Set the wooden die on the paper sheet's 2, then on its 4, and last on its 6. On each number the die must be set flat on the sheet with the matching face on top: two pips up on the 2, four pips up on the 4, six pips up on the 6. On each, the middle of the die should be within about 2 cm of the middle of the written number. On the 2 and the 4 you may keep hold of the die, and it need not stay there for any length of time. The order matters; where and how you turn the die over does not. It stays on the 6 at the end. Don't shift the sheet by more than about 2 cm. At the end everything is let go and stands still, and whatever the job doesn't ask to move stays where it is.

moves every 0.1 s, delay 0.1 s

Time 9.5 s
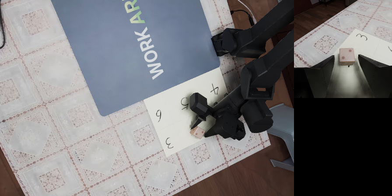C604 R584687204458564436415498553054

R500493500518498495505
R500493500523498493500
R499494500526498491500
R499495499526499489500
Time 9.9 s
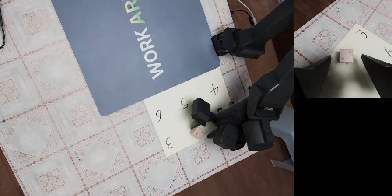C604 R584685204466582455413491549063

R498496498526500488500
R498497498526501487500
R498497498525501486500
R498499498524502485500
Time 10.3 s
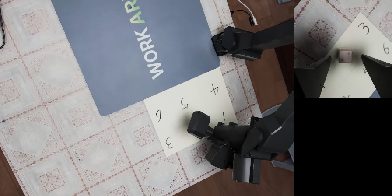C604 R583683204481598488412489546063

R498499497524503484500
R499500498523504483500
R500500499522504482500
R500501500519504484500
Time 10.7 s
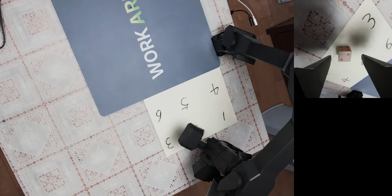C604 R582683203504598521412493547063

R500501499517504486500
R501501500513504489500
R501501500510503491500
R501500501505502495500
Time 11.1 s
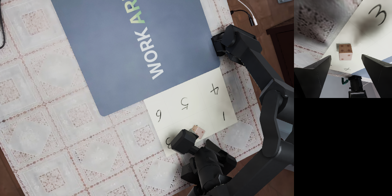C604 R582684203523588541414498551063

hold
hold
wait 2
R501506500500500500495
R502512501501500500495
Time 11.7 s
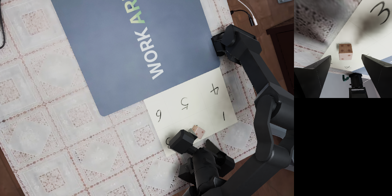C604 R583684203526587543415499552063

R502513502501499499491
R501511501500500500491
R500506501500500500491
R500502500500500500491
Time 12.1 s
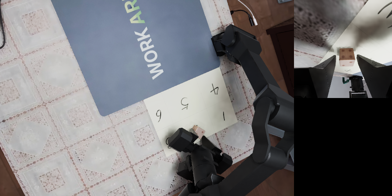C604 R583688203526586543415499552045

R500500500500500500491
R500500500500500500491
R500500500500500500491
R500500500500500500491
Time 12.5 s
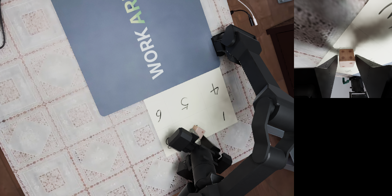C604 R583689203526586544415499552032

R500500500500500500491
R500500501500500500495
R500500500500500500495
R501495502503504503495
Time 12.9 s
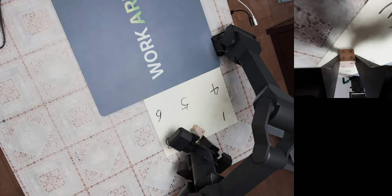C604 R583689204526586544415499552027

R502490505506508506505
R504487508509517514500
R505487510510522520500
R506489514510526525500
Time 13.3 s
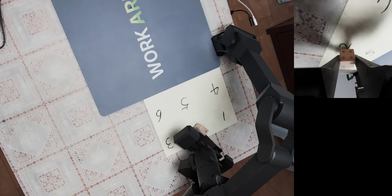C604 R584685206522585548425484564027

R506490516508526526500
R508492519508526527500
R509494519507526527500
R510496521506524528500
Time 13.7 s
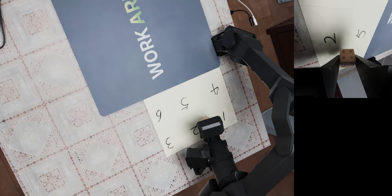C604 R587681212508585553463453580027

R510497522506523529500
R510499523505522530500
R510500523504521530500
R510502523503518531500
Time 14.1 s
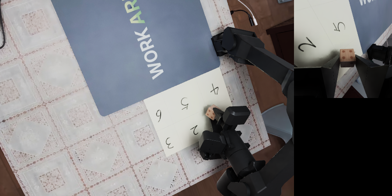C604 R591680221491580560511441580027

R510503522502516532500
R509504521501513533500
R508505519499511533500
R507505516497508532500
